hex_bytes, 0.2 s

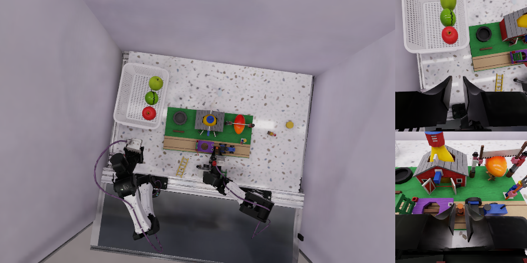R 99 1357 -47, 10 19 98, 99 1 -10, 18. L -292 1191 -32, 18 65 74, 97 1 -25, 25. Camera 1429, -1 100 4, 100 1 0

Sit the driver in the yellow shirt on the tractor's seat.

8757D97F680180B821B24800800800800800800B4F
